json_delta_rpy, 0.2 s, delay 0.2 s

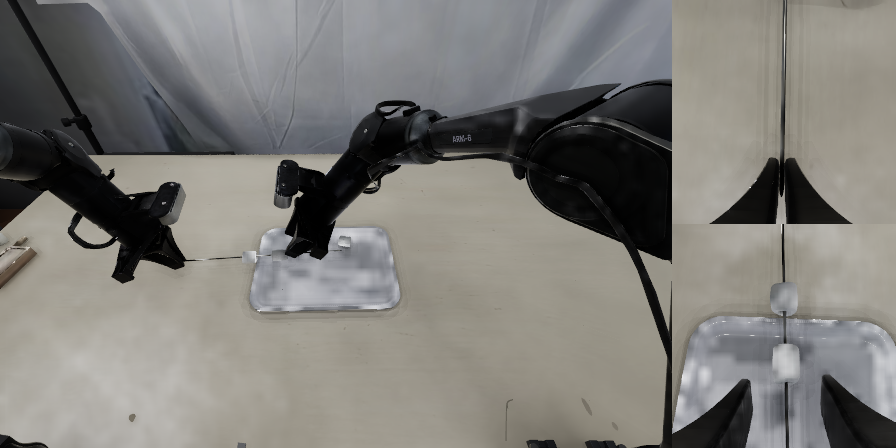R 331 70 83, -6 60 -80, 100 10 0, 40. L 314 276 52, 2 -34 -94, -100 -8 1, 1. Camera -15 -4 459, 71 0 -70, -1 -100 -1

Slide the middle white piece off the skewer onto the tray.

{"right": {"position": {"x": -2.3, "y": 9.8, "z": -12.9}, "rotation": {"roll": 0.3, "pitch": 0.2, "yaw": -0.3}, "grip": 0.42}, "left": {"grip": 0.00}}
